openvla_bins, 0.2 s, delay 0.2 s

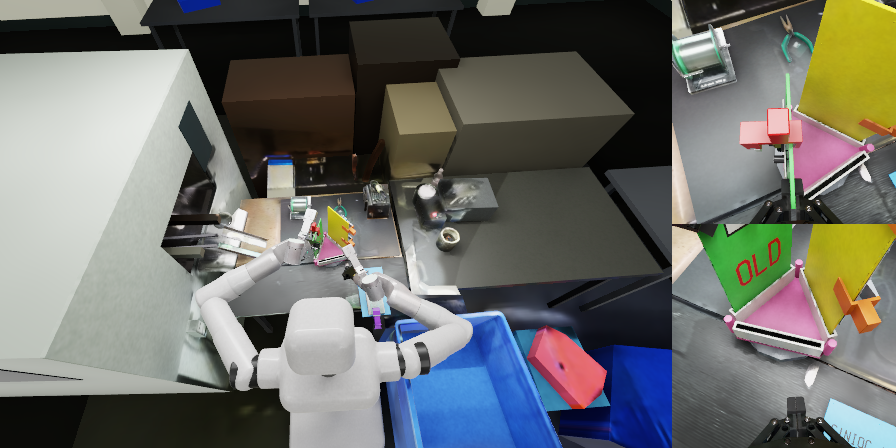R 50 195 1300, -33 -14 93, 87 -44 24, 0. L -99 77 1292, 19 -8 98, 96 22 -17, 4. Camera 1330, -2 -53 -85

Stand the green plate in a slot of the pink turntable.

128 128 128 128 128 128 0 128 129 132 128 128 128 0
